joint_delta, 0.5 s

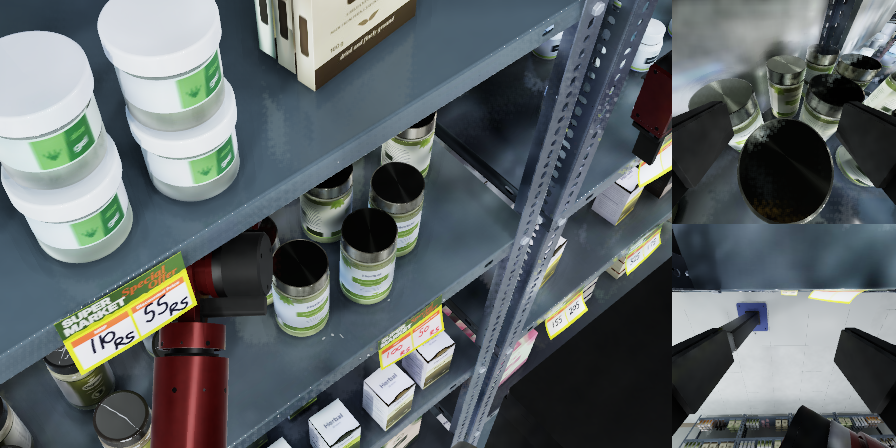R joints 140 -69 62 116 62 -142 -120, 290 -435 113, 0 -2 -100, 1 -100 2, 78. L joints 28 99 126 58 142 51 8, 595 24 133, 62 -64 -46, -71 -70 0, 78. Camera 5 318 888, 46 -36 -81, -62 -78 0

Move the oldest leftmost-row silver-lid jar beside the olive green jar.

R500500500500500500500499 L520490504511501502505500
